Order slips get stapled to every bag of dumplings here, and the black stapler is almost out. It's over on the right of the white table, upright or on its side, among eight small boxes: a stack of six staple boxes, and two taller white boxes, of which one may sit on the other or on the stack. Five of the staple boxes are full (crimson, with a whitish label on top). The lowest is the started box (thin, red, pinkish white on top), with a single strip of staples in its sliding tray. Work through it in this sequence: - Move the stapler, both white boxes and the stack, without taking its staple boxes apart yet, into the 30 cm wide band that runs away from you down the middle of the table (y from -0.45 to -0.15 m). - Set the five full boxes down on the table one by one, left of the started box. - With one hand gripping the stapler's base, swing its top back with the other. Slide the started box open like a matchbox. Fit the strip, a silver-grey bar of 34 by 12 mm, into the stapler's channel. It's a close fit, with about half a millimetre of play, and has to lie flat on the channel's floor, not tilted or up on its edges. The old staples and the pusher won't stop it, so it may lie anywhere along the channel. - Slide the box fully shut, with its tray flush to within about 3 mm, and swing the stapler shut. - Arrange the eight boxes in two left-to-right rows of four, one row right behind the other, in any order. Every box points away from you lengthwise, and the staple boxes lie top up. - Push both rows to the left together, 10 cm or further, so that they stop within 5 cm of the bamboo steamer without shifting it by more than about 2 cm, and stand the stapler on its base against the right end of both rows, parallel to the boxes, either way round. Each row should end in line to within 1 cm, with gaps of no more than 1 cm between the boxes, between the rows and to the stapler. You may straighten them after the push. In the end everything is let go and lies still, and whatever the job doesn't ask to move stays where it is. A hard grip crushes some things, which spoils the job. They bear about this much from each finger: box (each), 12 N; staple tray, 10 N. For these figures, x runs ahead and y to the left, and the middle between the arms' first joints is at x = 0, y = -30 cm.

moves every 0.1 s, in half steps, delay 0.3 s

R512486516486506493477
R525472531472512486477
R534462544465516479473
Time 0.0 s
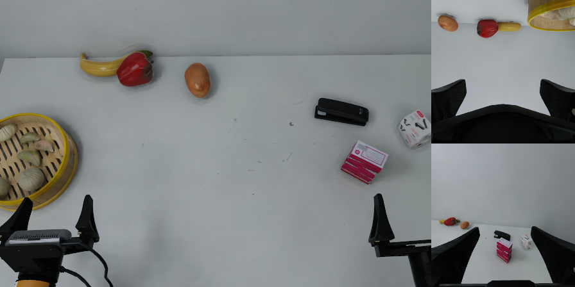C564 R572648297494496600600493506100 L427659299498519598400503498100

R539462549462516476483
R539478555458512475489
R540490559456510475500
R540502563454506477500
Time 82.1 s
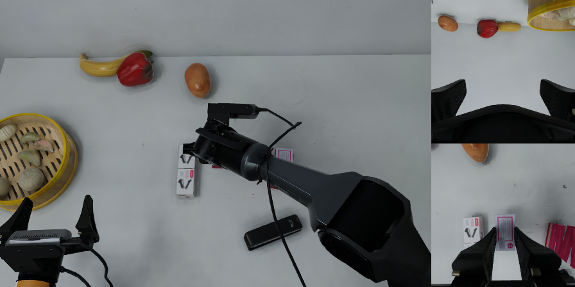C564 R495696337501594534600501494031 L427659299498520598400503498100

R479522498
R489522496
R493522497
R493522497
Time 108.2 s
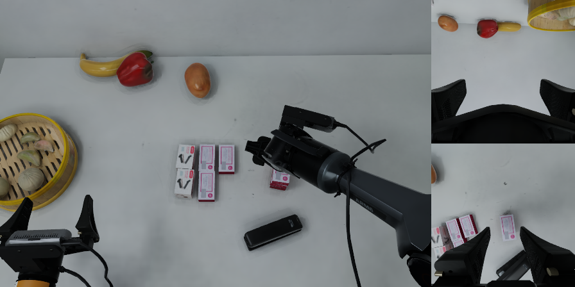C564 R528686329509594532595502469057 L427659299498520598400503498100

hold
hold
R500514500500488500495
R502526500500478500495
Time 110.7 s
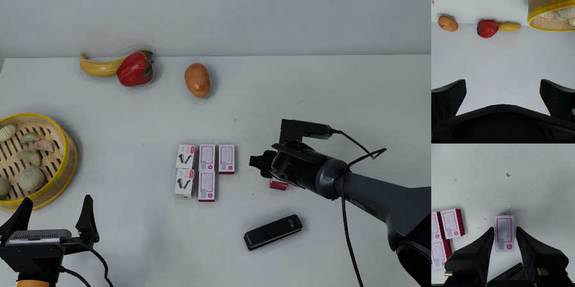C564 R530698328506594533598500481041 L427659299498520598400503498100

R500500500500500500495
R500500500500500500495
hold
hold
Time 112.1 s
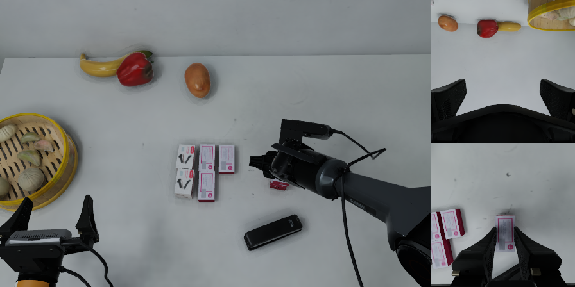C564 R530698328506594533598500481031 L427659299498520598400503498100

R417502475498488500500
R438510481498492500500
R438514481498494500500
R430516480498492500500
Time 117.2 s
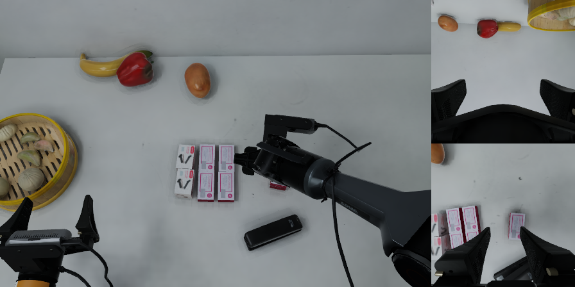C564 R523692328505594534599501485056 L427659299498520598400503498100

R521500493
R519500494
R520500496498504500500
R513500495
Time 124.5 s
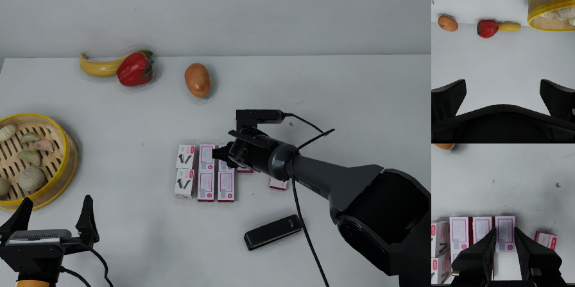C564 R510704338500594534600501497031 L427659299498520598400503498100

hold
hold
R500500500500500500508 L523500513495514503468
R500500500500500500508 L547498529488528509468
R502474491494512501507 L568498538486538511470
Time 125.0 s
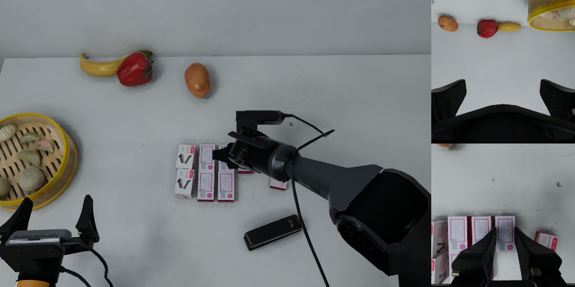C564 R510705338501594534600500498031 L427659299498520598400503498100

R504448481486524501500 L576496541488540513486
R506446464480534504507 L582502537488540513494
R507454449479540505506 L585508533488540511500
R505474458485530505500 L560504524493528508500
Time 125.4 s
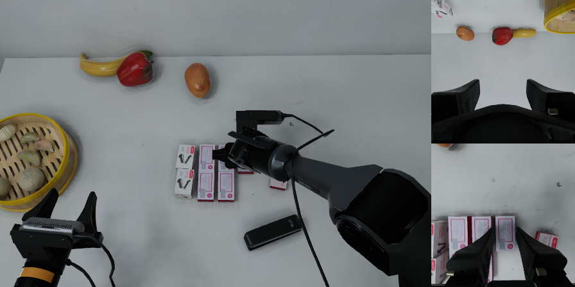C564 R510704338501594533600500496040 L434660303512527596401499513060

R505480458485530505505 L561508517494526510500
R507480456483534506500 L569516516494530510500
R507484458483530506500 L562514513494526510500
R508484453483530506500 L567516508496528509500
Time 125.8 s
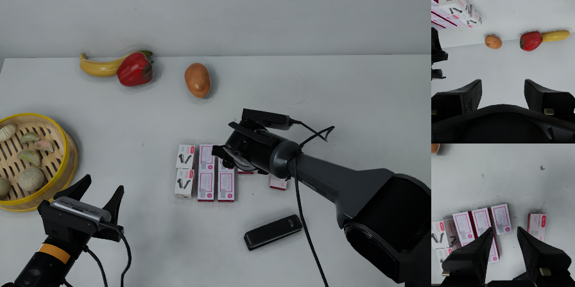C564 R511698332504597524598501478047 L446662307530534589406496533057

R507482449483532506500 L575522504493532508500
R508484453483528506500 L568522503495528507500
R508486451483530506500 L569524499495530505500
R509486449481532508500 L577526495493532506500
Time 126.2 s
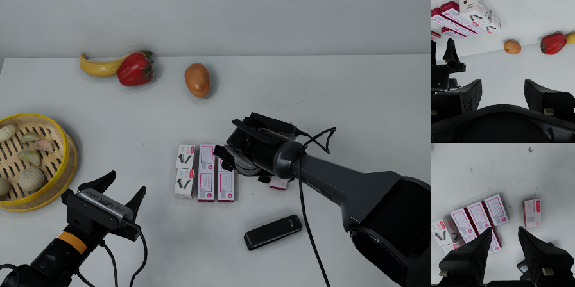C564 R512696326504599516593502463050 L457665308541540582412494548057

R510486451483530508500 L572526492493530506500
R510486451483530508500 L572528484493530506500
R510486451483530508500 L573534478493530504500
R508486453483530508500 L571534476493528504500
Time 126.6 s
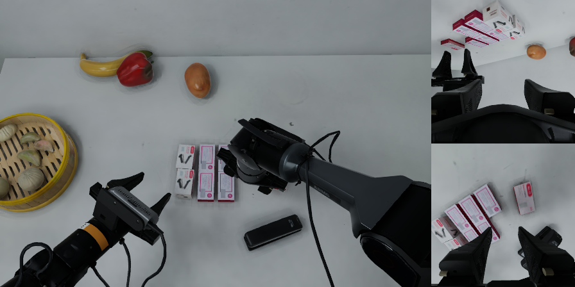C564 R512694320502600509586502449050 L468669307553545572422492562057

R508486451484530510500 L570536472493530504500
R510484451484532512500 L573538468493532504500
R510486453484530512500 L568538467493530504500
R507486456486530511500 L567542461493530504500
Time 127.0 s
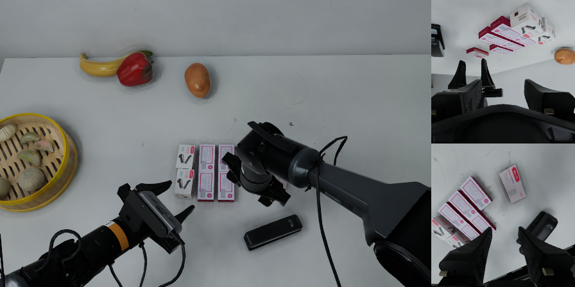C564 R513693313499600502577502437050 L479675304562550561433493574057

R505486458488530513500 L564542455492530502500
R504484460488532513500 L563544451491530504500
R504484460489532515500 L560546454493526504500
R502486463489530515500 L553544460492522502500
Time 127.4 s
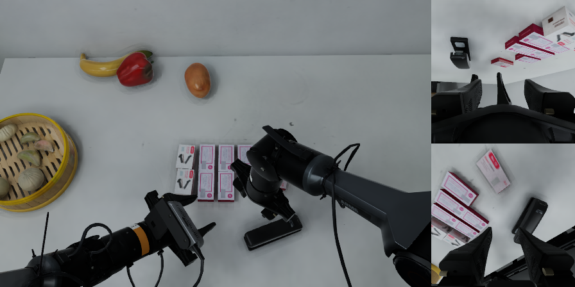C564 R515691306494600496567501425050 L489682298569555547447495585057

R501488467491528514500 L542540468494518501500
R500488473492524512500 L534532478496512501500
R499488478494522511500 L529528483498508500500
R499488478494518510500 L523526491
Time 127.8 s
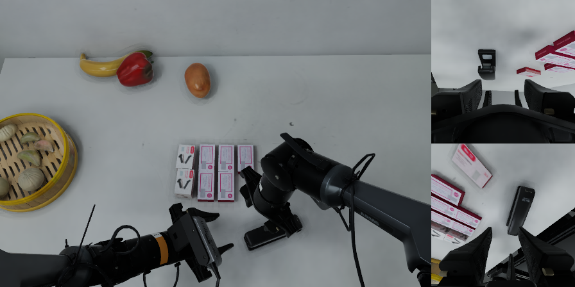C564 R516690300488599492556500417050 L497689291574558534459498591057

R500490480494516510500 L518522496
R500490484493516508500 L516520499
R499492486495514507500 L514520499
R499492486495514507500 L514520499
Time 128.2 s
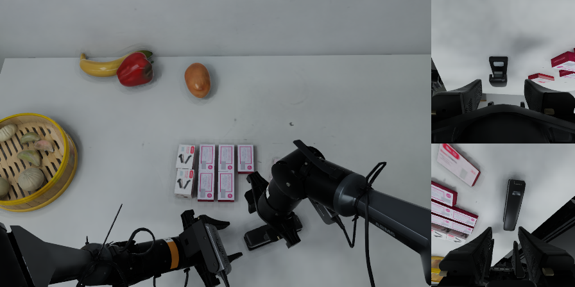C564 R516688296482598491547501411050 L501693288575559529464500593057

R499492486495514507500 L512518499
R499492486495512507500 L510516500
R498492490497508507500 L506510501
R497494495497506505500 L504508501
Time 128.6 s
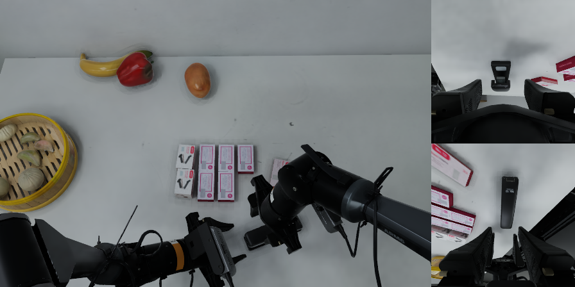C564 R517688293479597491540500409050 L504696287575559529464500593057

R498494498497504503500 L504506499
R498494498 L504506499
R498494498 L502506500
R498496500 L502506502
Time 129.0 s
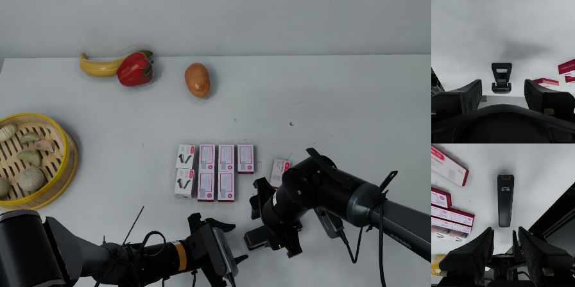C564 R517687292477597491538500407050 L504697287575559529464500593057

R498496500 L502504500
R498496500
hold
hold
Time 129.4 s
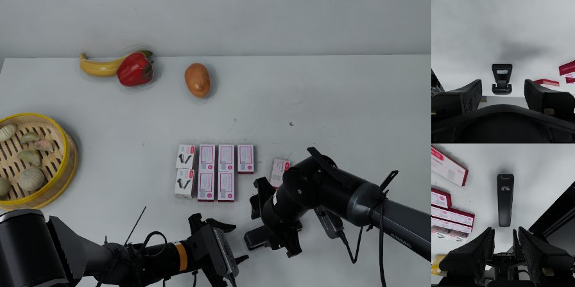C564 R516687292477597491537500407050 L505698287575559529464500593057

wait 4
L503504503
L507508505
L511510506
L511510506
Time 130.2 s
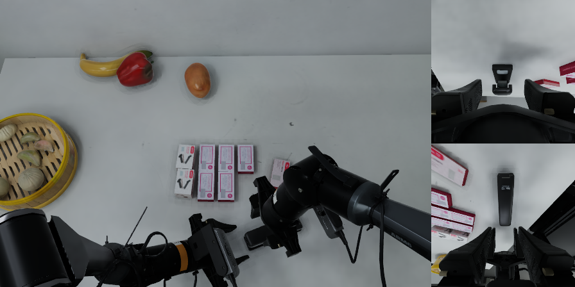C564 R516687292476597491536500407050 L505698287575559529464500593057

L511512506
L511512504500502500500
L513512503
L511508504
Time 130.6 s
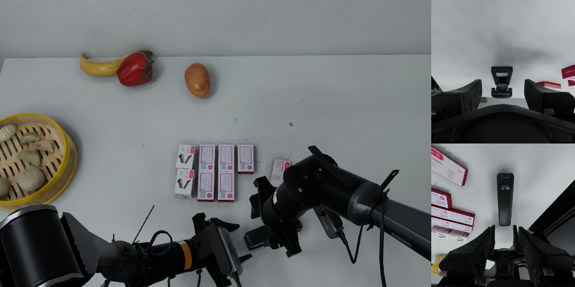C564 R516687292476597490536500407050 L507700288575559529464500593057

L509510502
L506512501
L506514501
L509514502
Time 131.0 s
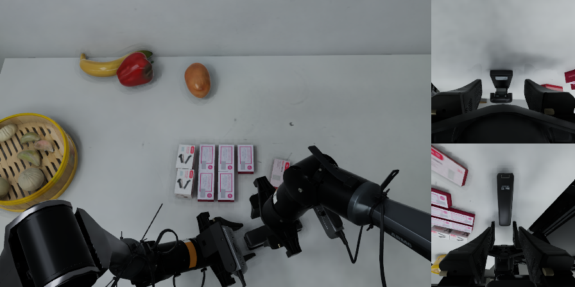C564 R516687292476597490536500407050 L508702289575559529464500593057

L506514501
L504516501
L502512500
L502512502
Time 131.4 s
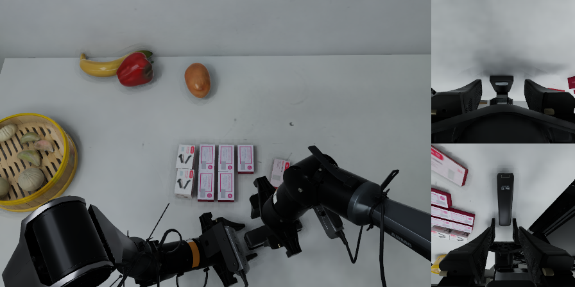C564 R516687292476597490536500407050 L510704289575559528465500594057

L502514502
L502512502
L500516500
L500500500500500500500
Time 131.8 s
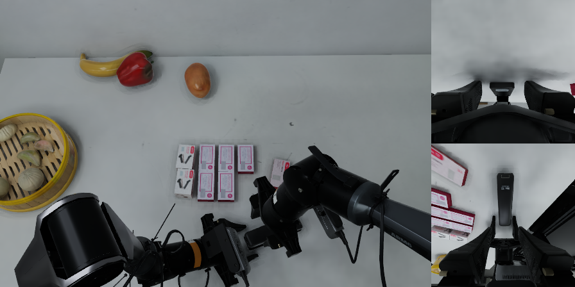C564 R516687292476597490536500407050 L510707289575559528465500594057

L500500500
hold
hold
L498502498
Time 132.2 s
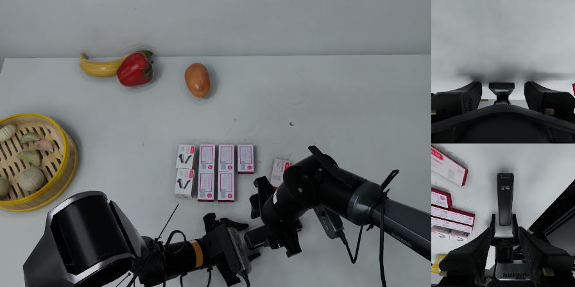C564 R516687292476597490536500407050 L511707290577557529465499594057

L498502498
L493500497
L490496494
L490496494500500500494
L493496495500500500494
L495498497500500498489
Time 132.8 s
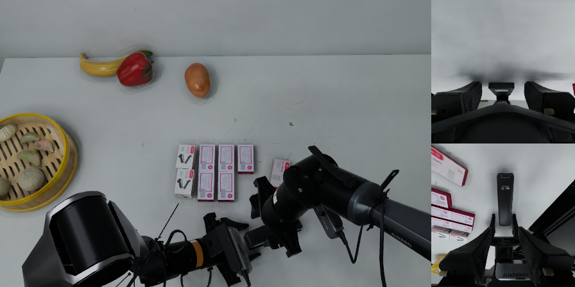C564 R516687292476597490536500407050 L511707290576558529465499594057

L496496499500500498489
L496496499500500498489
L496496499500500498489
L498496498500500498489
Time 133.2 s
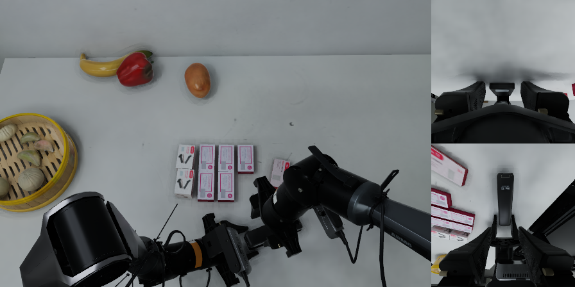C564 R516687292476597490536500407050 L511707290576558529465499594045

L498496500500500498490
L500496500500500498491
L502496500500500498494
L502496500502500500494
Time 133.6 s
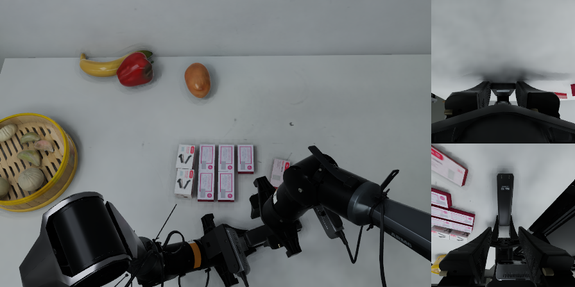C564 R516687292476597490536500407050 L510707289576558529465499594033

L502498502502500500505
hold
hold
hold
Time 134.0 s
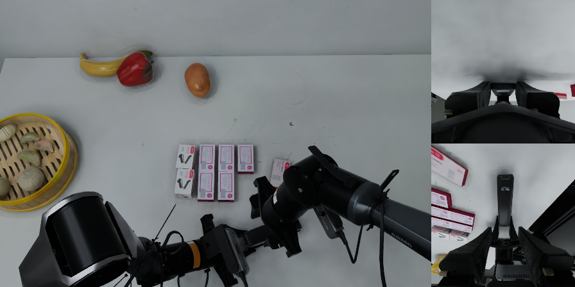C564 R516687292476597490536500407050 L510707289576558528465500594033

hold
hold
hold
R500520500500504500500
R500542500
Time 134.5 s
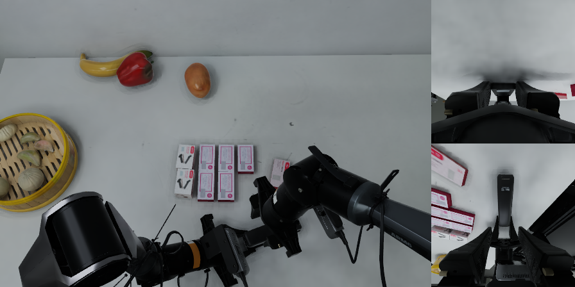C564 R516687292476597490536500407050 L510707289576558528465499594033

R500554500500506500500
R500560502
R500558502
R500556502
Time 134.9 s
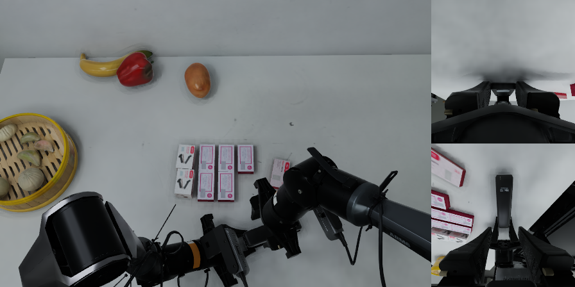C564 R516688292476597490535499406050 L510707289576558529465499594033

R500540500
R500524500
R502514500502500500495
R503512497500500500495
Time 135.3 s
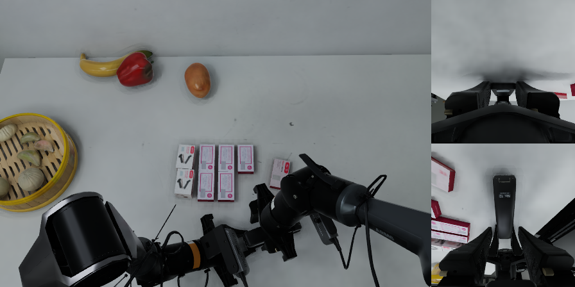C564 R516697292476597491533499406050 L510707289576558529465499594033

R503512497500500500495
R502510498500500500495
R502508500500500498495
R502506500500500498495
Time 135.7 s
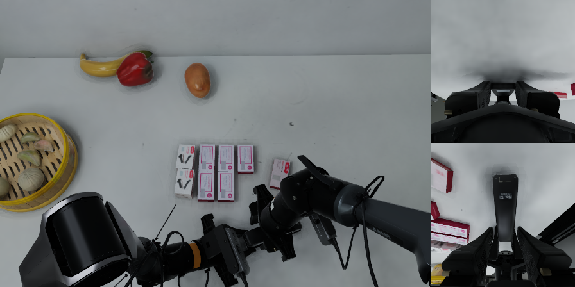C564 R516698292475596491533500406046 L510707289576558529465499594033

R502504500500500500495
R500502500500500500495
R500500500500500500495
R500500500500500500495
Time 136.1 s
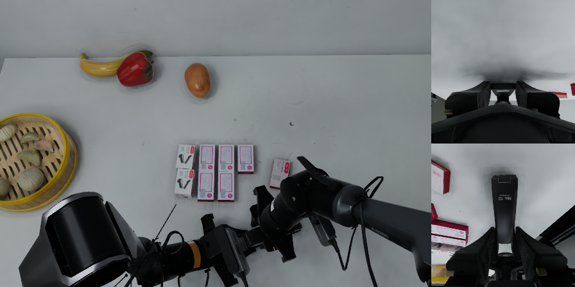C564 R516699292475596491533499406039 L510707289576558529465499594033

R500500500500500500495
hold
hold
hold
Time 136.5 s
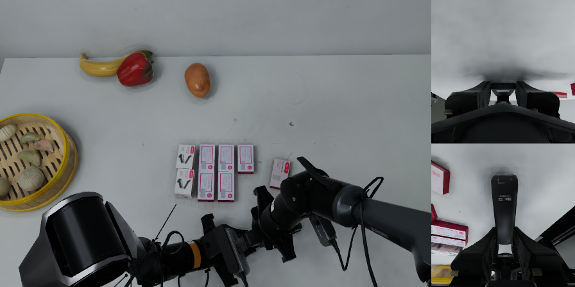C564 R516699292475597491533500406032 L510707289576558529465499594033

hold
R513472503
R524442507
R544426515
R558422520 L491508498
R573438525 L484516493495498507500
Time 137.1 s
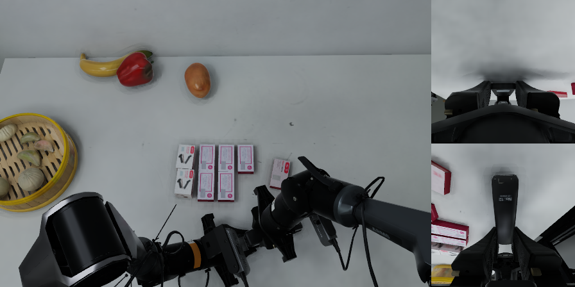C564 R517698292475596491533500406031 L511706290577557529466499594033

R586454528 L482518494494498510500
R569474524503498493500 L484516493495500507500
R575490525503498493500 L484514493495500507500
R584500529503498493500 L489508494
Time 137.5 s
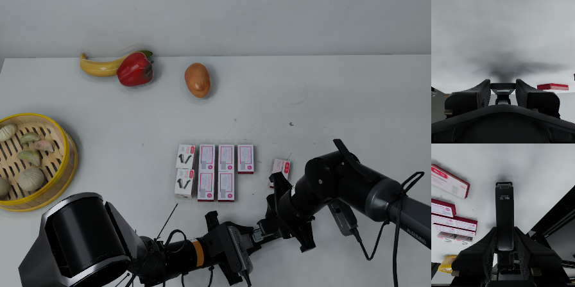C564 R524687295472596490533500405032 L513704290579554530465498594033

R571504525503498493500 L490508494
R570520521502498491500 L490508494
R566532520502496491500 L493508495
R565538518502496491500 L493508495
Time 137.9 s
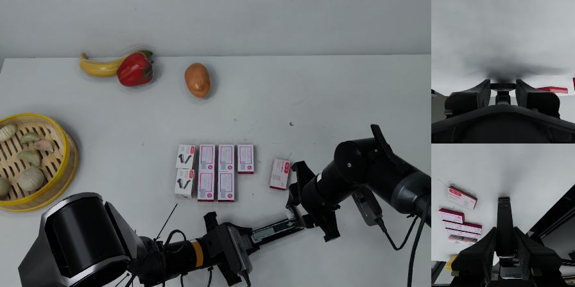C564 R533684299471595490532500405032 L512705290578556529465499594033

R550534512502496491500 L495508495
R539536510501496494500 L495506497
R532536507501496494500 L498504498
R530536506501496494500
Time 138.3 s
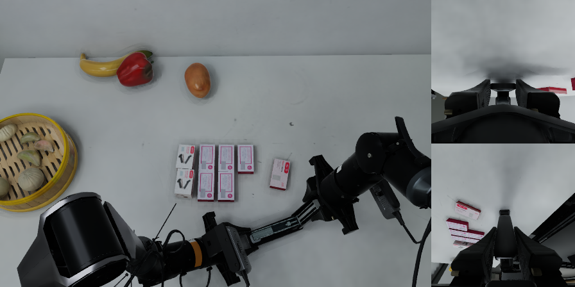C564 R541686302472596491531500405032 L511705290577556530465499594033

R523534503501496496500
R521530502
R519528502 L504500501
R517526502 L504498501
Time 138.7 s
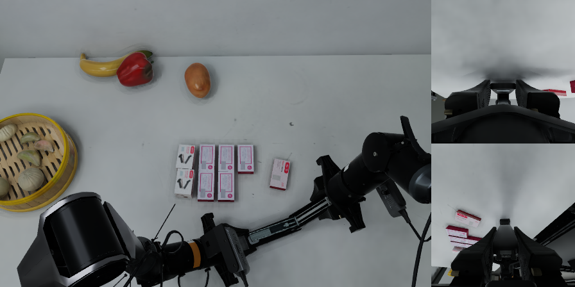C564 R545690303473596491532500405032 L510706290577557529465499594033

R517524502
R515520501
R510516500
R508510498
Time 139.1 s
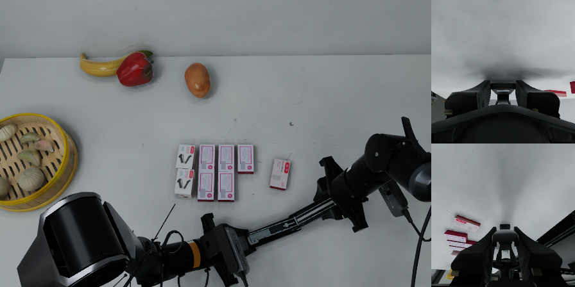C564 R548693304474596491532500405032 L510706290576558529465499594033

R506508499
R506508499
R505506497
R503506497
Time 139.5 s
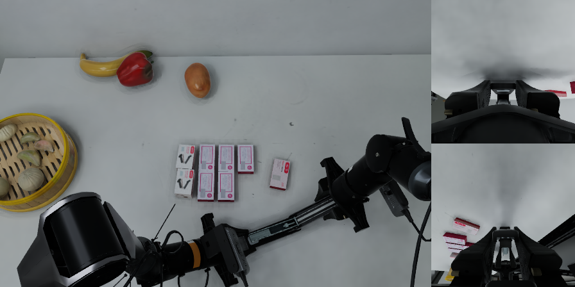C564 R549694304474596491533500406032 L510706290576558529465499594033

R504504499
hold
hold
hold
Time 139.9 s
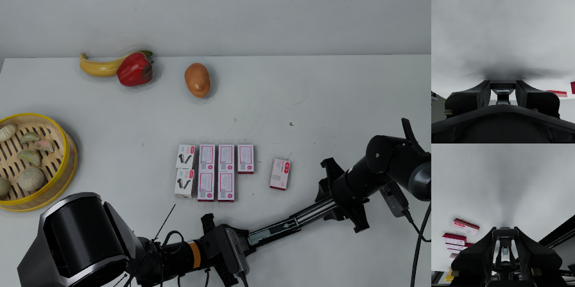C564 R549695304474596491533500406032 L510706289576558529465499594033

hold
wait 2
R500500500500500498515 L500500502500500500520
R500500500500500498515 L500500502500500500520
R498498500500500500508 L503496503502500498511
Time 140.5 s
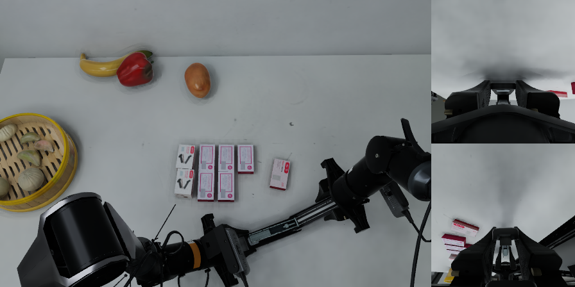C564 R549695304474596491533500406032 L510706289576558529465499594033

R494496501 L503496503
R494496501 L503496503
R495496503 L503496503
R495462505502494500500 L489468498
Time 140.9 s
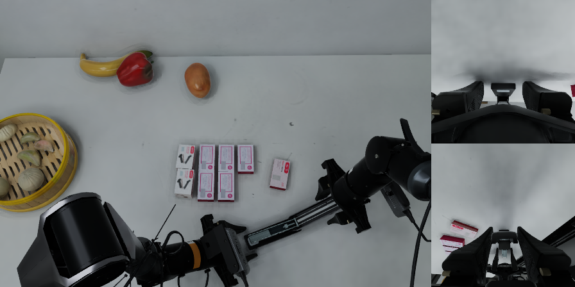C564 R550695304476597491534499406046 L510707289576559528465500594052

R493428508504484499500 L476442495
R484434520505470497506 L468434503515510503500
R477456527505460495506 L466444514524518509500
R473486535505456493508 L472462522532526514500
R470504539505452493505 L477476527536528515500
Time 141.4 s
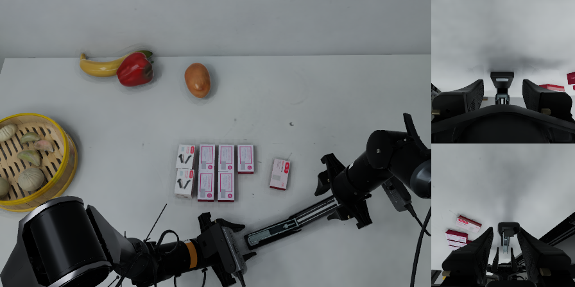C564 R549690306476597492537501407047 L508701289577557529465499594052

R470512541505452493505 L482484531537530512500
R471512543507450494500 L489482535539530512500
R471512543507450494500 L492480537539530510505
R470512541507450494500 L492478537539530510505
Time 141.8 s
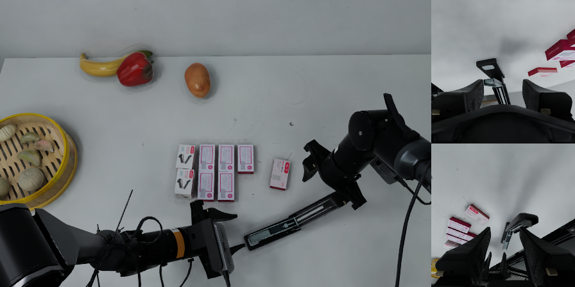C564 R544688312481598491557503418056 L504696293577557529478482596052

R470512541507452494500 L491480535539530512500
R470512541507452494500 L490480537539530512500
R471512543507450496500 L490482537539530512500
R471510543507450496500 L488482539539530512500
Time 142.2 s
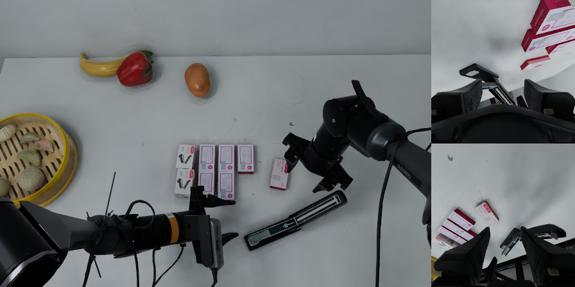C564 R539690319485598491575505434058 L502694299578556528492465593056

R471510543508450498500 L488482537539530512500
R471510543509450496500 L488484537539530512500
R482506529505466497500 L488484537539530512505
R492500512503480497500 L490486537539528512505
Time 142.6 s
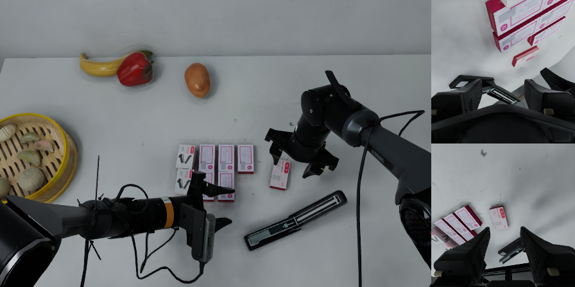C564 R533693328489599492590507458058 L500691306579555526512444582056

R500496502500492498500 L490486537537528512500
R502496500 L490488537537530512500
R502496500 L489488535537530512500
R502496500 L489488535537530510500
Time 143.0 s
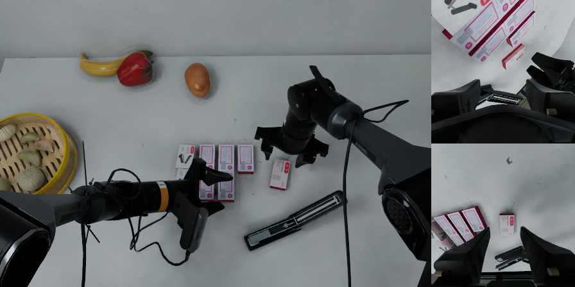C564 R530695332490599494596508474058 L498689313580555525528429565061

R502496500 L492488530535528509500
L494490528530524508500
L495490522524520507500
L499492513515514503500
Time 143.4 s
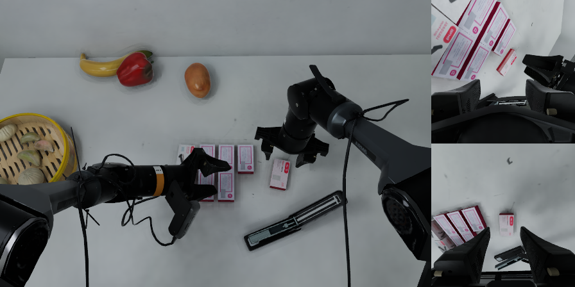C564 R530695332491599493596507475058 L496687319580555523542420543061

L498494511513512503505
L499494513513512503505
L497494515515512503500
L497492515515512503500
